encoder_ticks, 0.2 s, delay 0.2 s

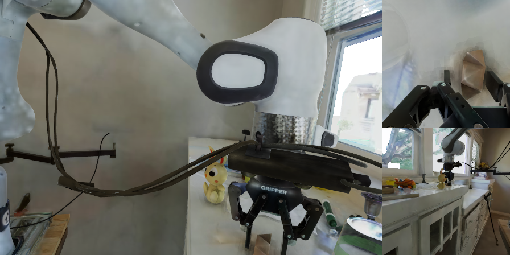R joints -29 16 0 -109 0 125 -79, 540 -301 14, 0 0 -100, -78 63 0, 51. Camera 308 -579 248, 30 94 -14, 95 -29 8
1722,2225,2043,807,2051,3471,1145,51

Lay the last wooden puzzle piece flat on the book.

1722,2218,2043,793,2051,3479,1146,7
